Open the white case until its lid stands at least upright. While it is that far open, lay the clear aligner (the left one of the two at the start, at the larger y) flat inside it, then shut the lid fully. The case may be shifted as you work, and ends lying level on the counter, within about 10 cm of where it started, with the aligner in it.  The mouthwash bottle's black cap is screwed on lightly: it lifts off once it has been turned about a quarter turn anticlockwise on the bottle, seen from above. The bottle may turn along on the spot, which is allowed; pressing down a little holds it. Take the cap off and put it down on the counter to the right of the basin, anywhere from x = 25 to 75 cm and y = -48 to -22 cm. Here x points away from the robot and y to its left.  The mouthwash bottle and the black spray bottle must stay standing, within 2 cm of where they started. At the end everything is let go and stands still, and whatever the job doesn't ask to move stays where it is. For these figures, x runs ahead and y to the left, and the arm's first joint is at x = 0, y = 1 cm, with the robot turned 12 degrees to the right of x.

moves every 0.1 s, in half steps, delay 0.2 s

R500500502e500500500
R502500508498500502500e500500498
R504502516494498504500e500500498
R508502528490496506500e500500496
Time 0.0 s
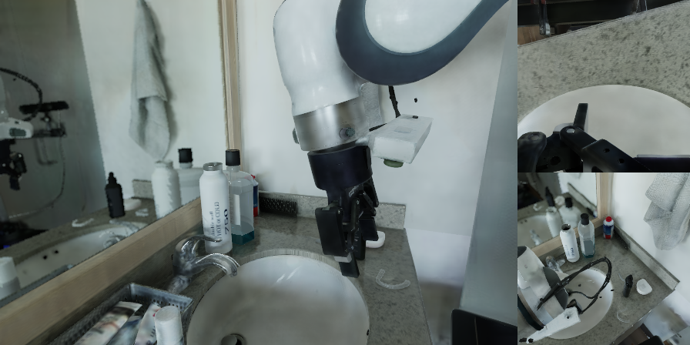C516 R537560337526596495442512420087e625455300

R512504538486494508500e498500494
R514506546482494512500e498500490
R518506554480494516500e500502488
R522506562480492520500e500502486
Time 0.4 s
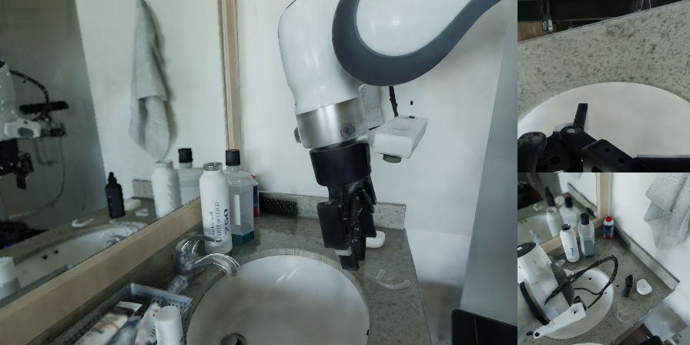C516 R538561343524597491443507418087e625455300

R529504568480492524500e500502484
R533502574482490528500e502502480
R539500578484490530500e502504478
R545498582486490534500e502504474
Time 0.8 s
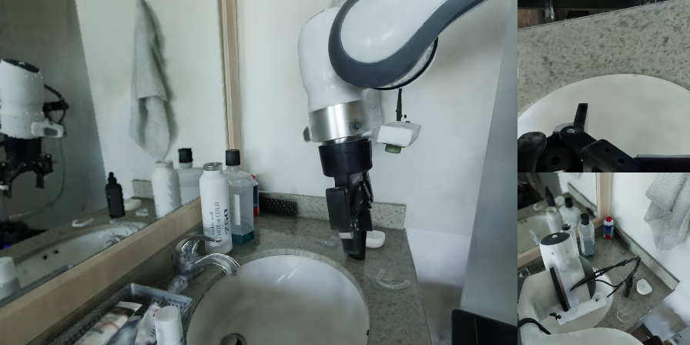C516 R541562354515597483446493416087e623455299

R553496584490490536500e502504470
R559494588494490540500e500504468
R567494587500490540500e498506466
R573492589506490542500e496506464
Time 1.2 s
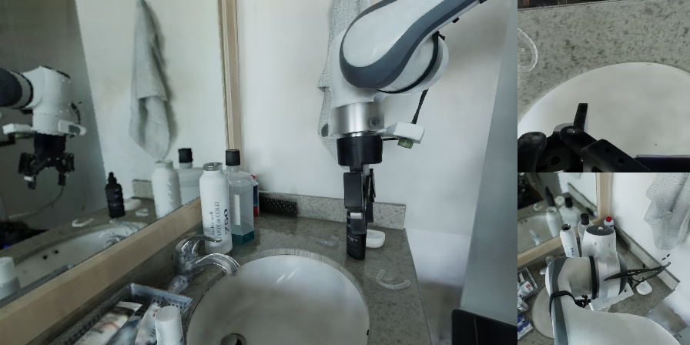C516 R549563368501597476453479414087e621455298

R579490587510490540500e494506464
R585490585514490540500e492506464
R591488581520490538500e488506466
R595488577524492534500e486506466
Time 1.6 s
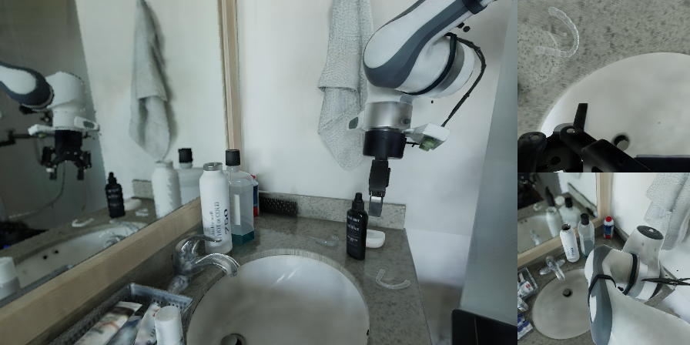C516 R560563383483596478461473412087e620455296

R599486571526494532500e484506466
R598486565528494528500e482506468
R600486557530494524500e480506470
R598486551532496520500e480506470
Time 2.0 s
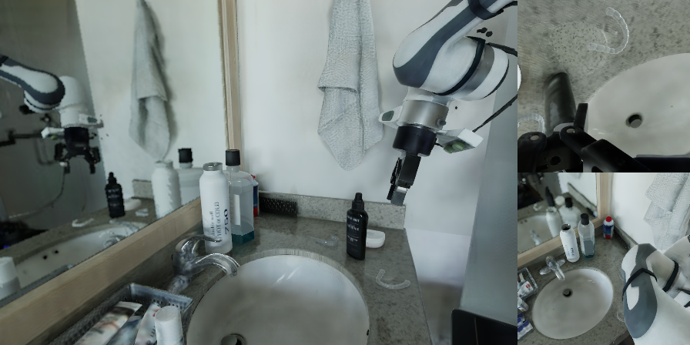C516 R575562396468594487468477408087e617456294

R594486543532496518500e480506472
R588486535530498514500e480506472
R580486527528498510500e482506474
R570486521526498508500e482506476
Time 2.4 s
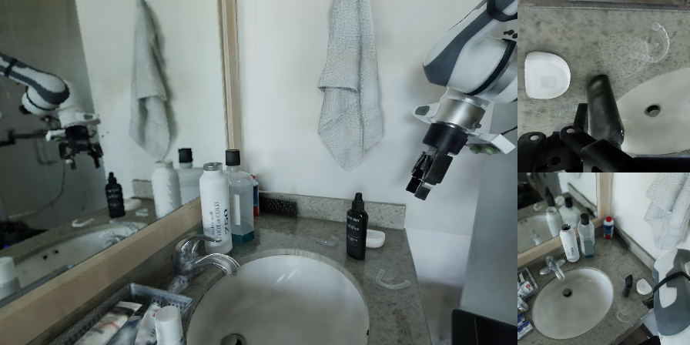C516 R591561404460592500471487405087e614456293

R556486516522498506500e484506476
R544488510520498506500e488506478
R528488506514500504500e490506480
R514490500510500502500e492506480
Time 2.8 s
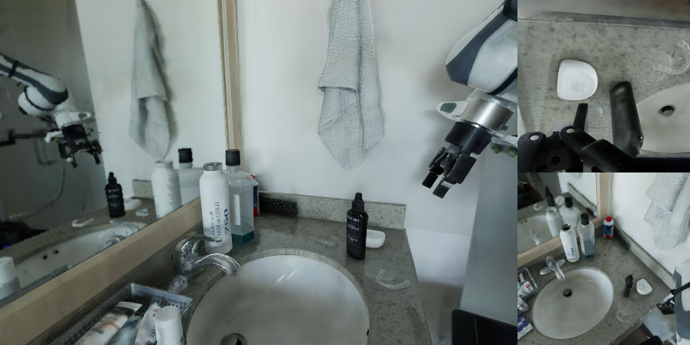C516 R601560408458590508472496404087e612456293

R506490498508500502500
R500490498508500502500
R500492496506500502500
R500492496506500502500
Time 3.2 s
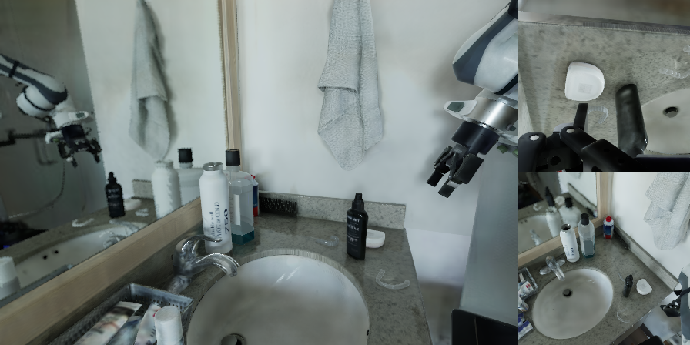C516 R603560408457590510473498404087e612456292

R500492496506500502500
R502492496
R502494496
R502496498
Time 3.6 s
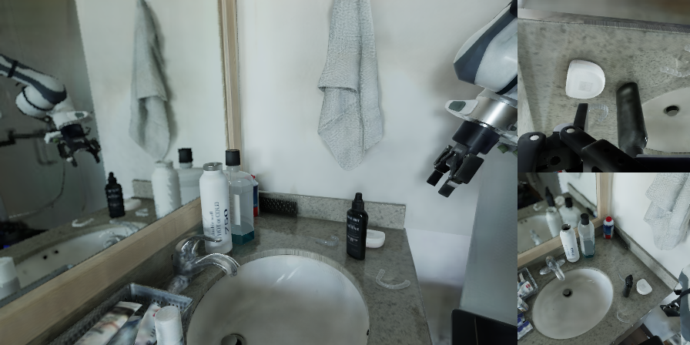C516 R603560408457589511473499404087e612456291

hold
hold
hold
hold
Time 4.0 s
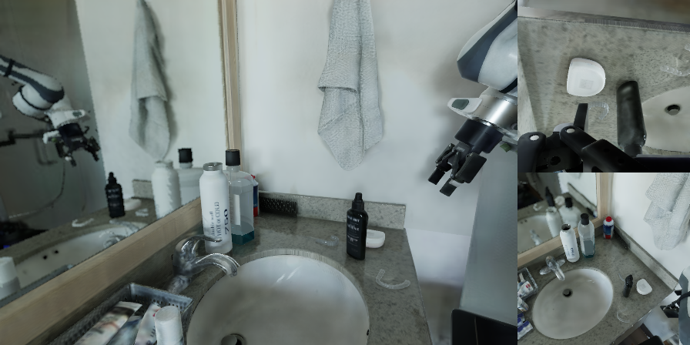C516 R603559408457589513473500404087e611457289

hold
hold
hold
hold
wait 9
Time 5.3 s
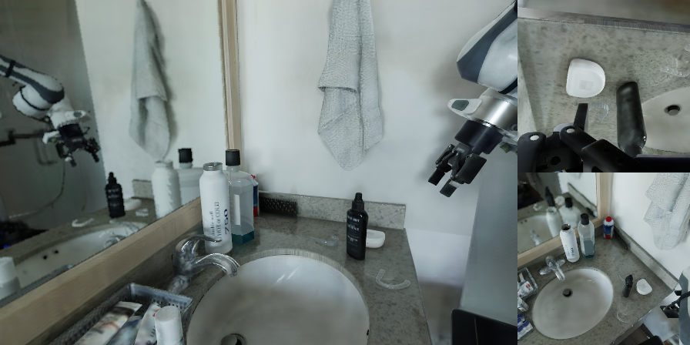C516 R603559408457589512472500404087e611457291

R492524516498500496500
R484550528498498490500
R476570536496498488500
R468586540494496486500
R464590544492498486500
R464586544492498486500
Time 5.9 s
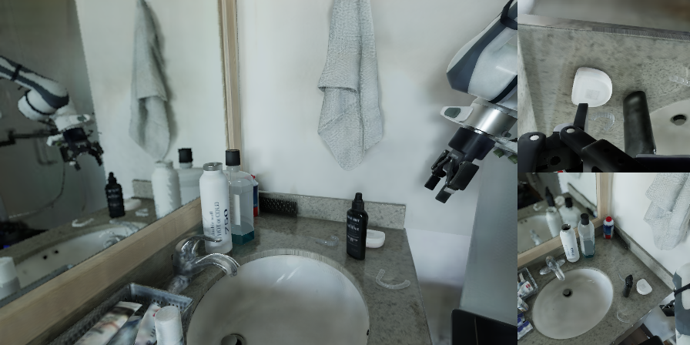C516 R602567411462591512473502404087e612456297

R466584546492500486500
R466584546492500484500
R470582544492500484500
R462582544492500482500
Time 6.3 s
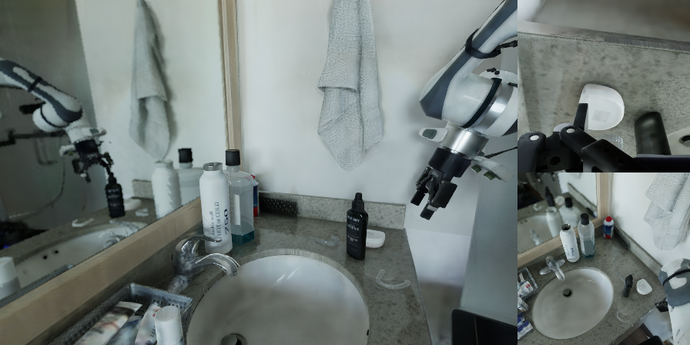C516 R598580418467594510475501403087e613455312

R456582544492500482500
R452578544494498482500
R446568538494500482500
R444554532494500484500
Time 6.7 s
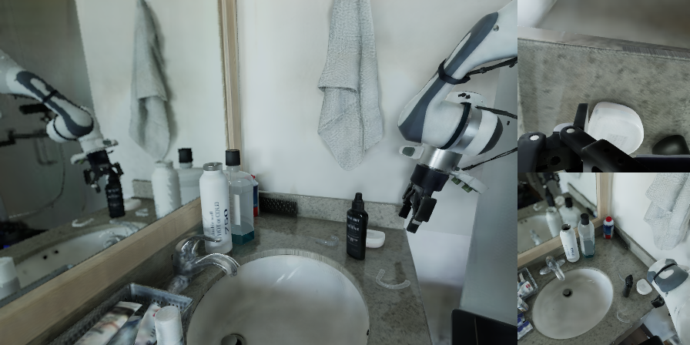C516 R594591423475597507476501403087e614456326

R446542524494502484500
R454530520496502486500
R460522516496502484500
R468516512496502482500
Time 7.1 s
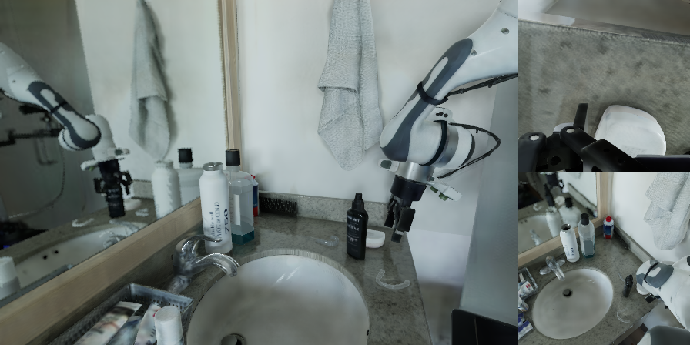C516 R587599427482598504477500403087e615459337

R472512508496502482500
R476510506496502482500
R484508502496502484500
R486508502494502482500
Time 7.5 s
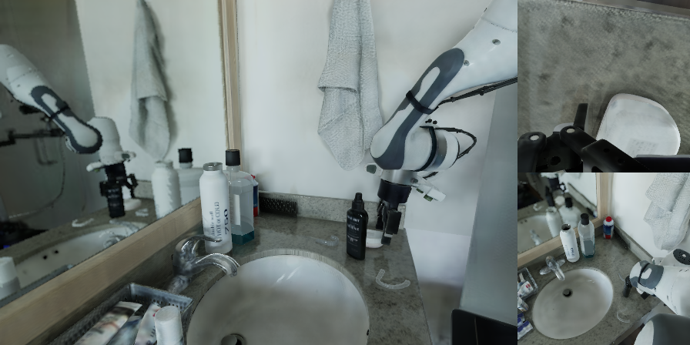C516 R583601429489599503477500403087e614461341

R488508500494502480500
R488506500494502480500
R492504498494504484500
R496500496496504488500
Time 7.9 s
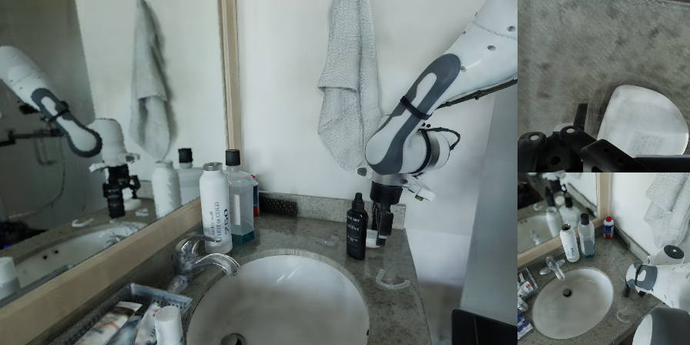C516 R580603430495600502477501403087e613462344

R502498496496502492500
R504498494496502492500
R504498494496502492500
R504498494498502492500
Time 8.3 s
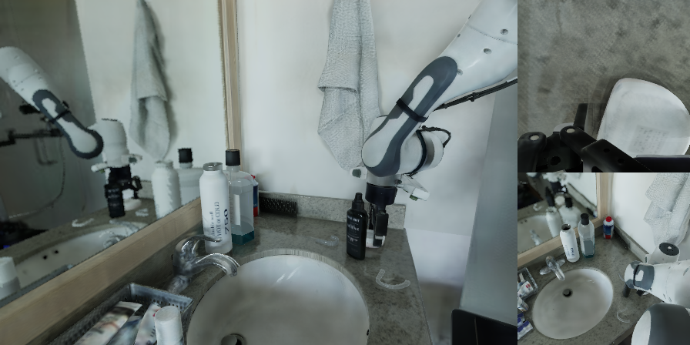C516 R580603430497600501476500403087e612463345

R500498494
R500498496
R500498496
hold
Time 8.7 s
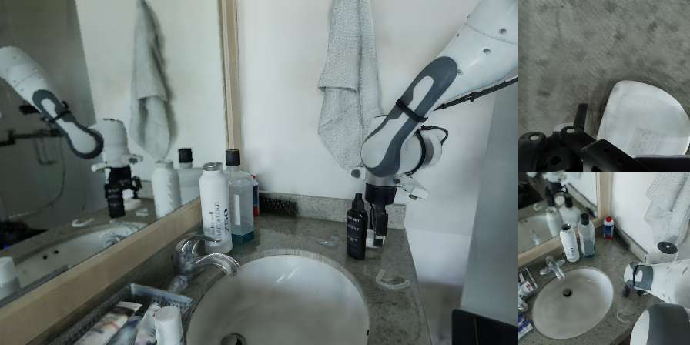C516 R580603430500600500476500403087e612463345

hold
hold
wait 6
R500494500500500500464
R500492500500500500464
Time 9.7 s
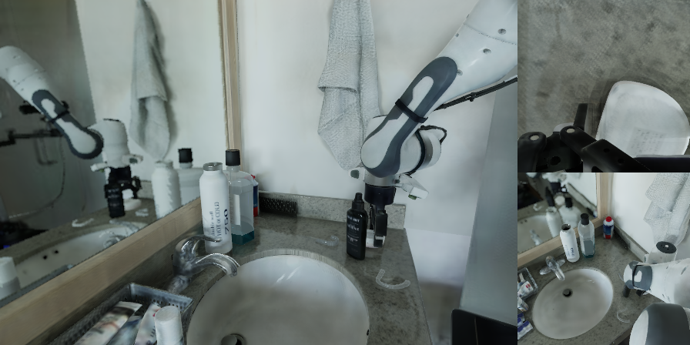C516 R580603430500600500475500403087e611463345

R504488498500482500467
R506488494500466500477
R508488492500452502484
R510490490498444502485
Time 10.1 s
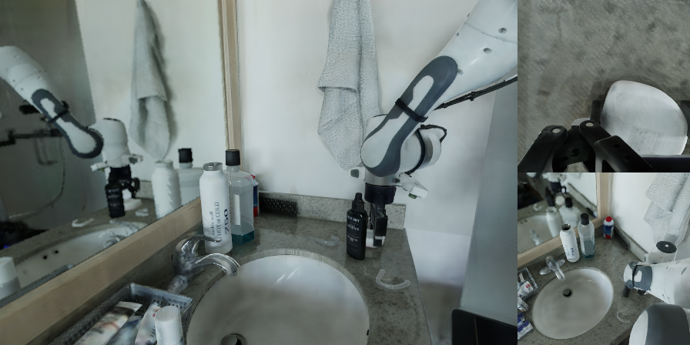C516 R580603430501600500481500402067e612463344

R514492488498442502485
R514494486498440502490
R514494486500440502490
R514494484500440502490
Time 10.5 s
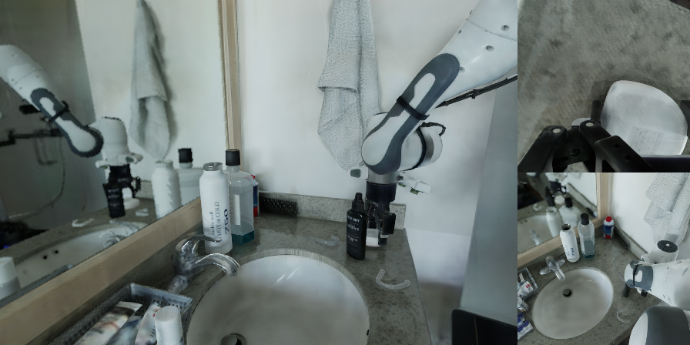C516 R581602430501600500508500400067e612462343

R514496482500440502490
R514496482500440502490
R514496482500438502490
R514496484500438502490
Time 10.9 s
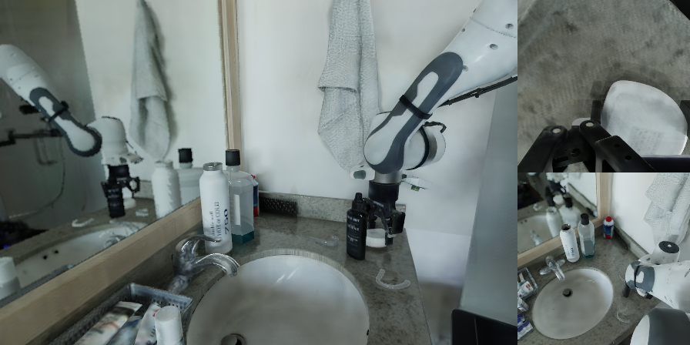C516 R583601429501600500536499407067e613462343

R516496484500438502490
R516496484500440502490
R516496484500440502490
R514496484500440502490
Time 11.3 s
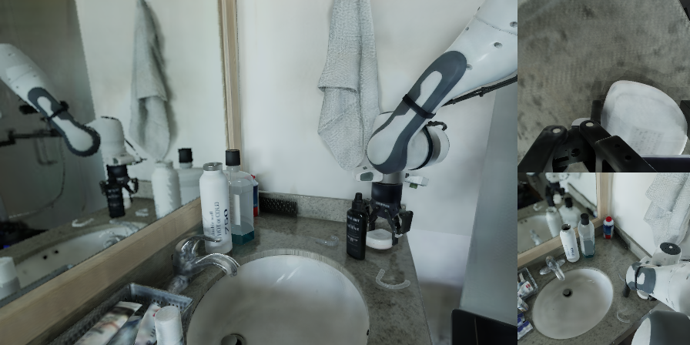C516 R585601427501600499562499421067e613461342

R514496484502440502490
R514496484502440502490
R514498484502438502490
R514498486502438502490
